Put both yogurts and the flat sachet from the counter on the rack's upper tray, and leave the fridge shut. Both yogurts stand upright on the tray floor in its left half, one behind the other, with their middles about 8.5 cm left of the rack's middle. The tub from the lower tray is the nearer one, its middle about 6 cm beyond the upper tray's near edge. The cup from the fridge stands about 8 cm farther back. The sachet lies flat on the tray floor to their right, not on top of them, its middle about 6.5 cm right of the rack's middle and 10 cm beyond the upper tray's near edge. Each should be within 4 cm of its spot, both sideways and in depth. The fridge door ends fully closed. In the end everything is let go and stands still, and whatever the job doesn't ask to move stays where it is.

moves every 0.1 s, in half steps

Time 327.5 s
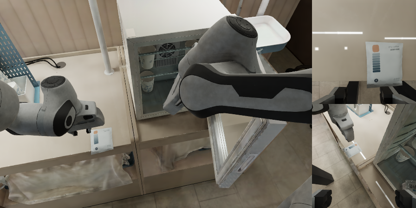C551 R511621357459589520538496593077e597539257 L425684359503600499598498522039e416552275

R485578546499528504500 L539548532503500507500
R487566538497524504500 L534542527
R486570540498524502500 L534544527
R485572544497528504500 L533548529
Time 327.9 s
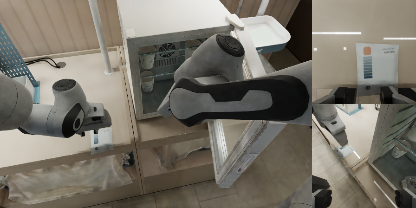C551 R510631362461588526548495587077e589538264 L431689361502600499598498521039e418556281

R485580548499530504500 L535550531
R484568540500524502500 L529544528
R484574542500528502500 L522544525
R483576546499532504500 L516544523501498506500
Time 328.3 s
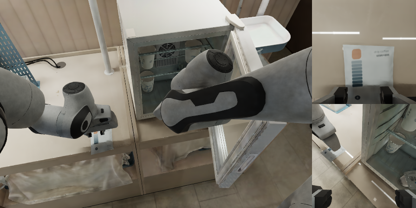C551 R509642367464588532560495580077e580537273 L436695363503600499598498522039e419560286

R484580552501536506500 L512546521501498506500
R486586561501540504500 L509548518503500507500
R489588567504542503500 L505548515503500507500
R488572563502536502500 L504540513503500507500
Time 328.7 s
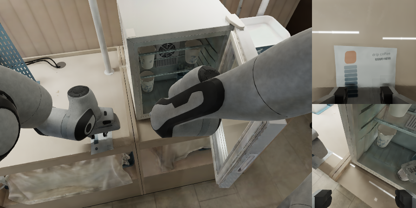C551 R510653372470586541574494567077e568540283 L437702364503600498597498522039e420564291

R494570564503540505500 L502542513503500507500
R499566567505546507500 L500544512503500507500
R511564569507554507500 L500534512503500507500
R517564570507556507500 L500524510503500507500
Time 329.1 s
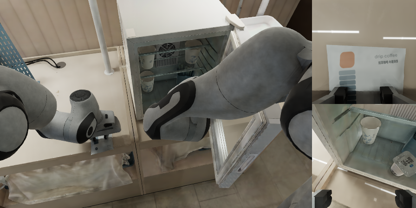C551 R512662379478584550587494549077e558545292 L437706365503600498597498522039e420567294

R518556567507558507500 L504512499503500507500
R520550565509558508500 L507510487503502507500
R522544563509558508500 L509510475503502507500
R523540561511556508500 L511510463503500507500
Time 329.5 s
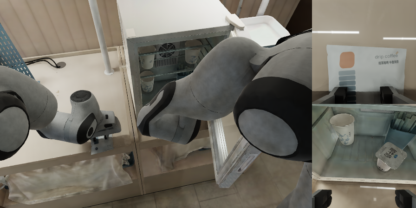C551 R518669385491581557598495522077e548551298 L437707365502600499597498522039e421568294

R523536559509554506500 L511510453
R520532555509548506500e420556513 L513508445
R513528549509540506500 L513508441
R503520539507526503500 L510510447497500506500
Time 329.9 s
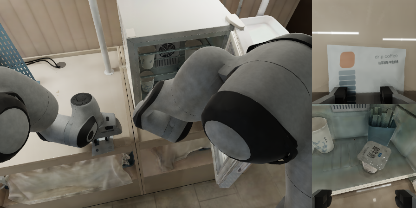C551 R522673391503579561600497499077e539557300 L439707362502600501597497522039e421567293

R502518533506524503500 L505510454497500506500
R503516529506522503500 L501510462497500506500
R503514529506520503500 L501510465497500506500
R502514531506518503500e447540490 L501508465497500506500
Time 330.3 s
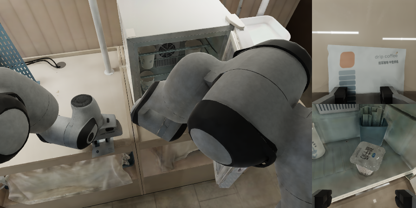C551 R524674393508578562599498489077e535560300 L439707361502600501597497522039e422566293

R505514529504520503500e444542485 L500508467497500506500
R503516529504520503500 L500508467497500506500
R489516524504512503500 L500508467497500506500
R483514525502506502500 L500508467497500506500
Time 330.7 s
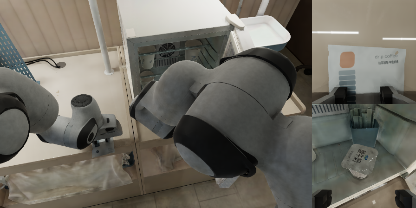C551 R526675394514576563598499480077e530563299 L439707361502600501597497522039e422566293

R488514520 L500508467497500506500
R488510518e478520496 L500508467497500506500
R488506518 L500508467497500506500
R487506516 L500508467497500506500
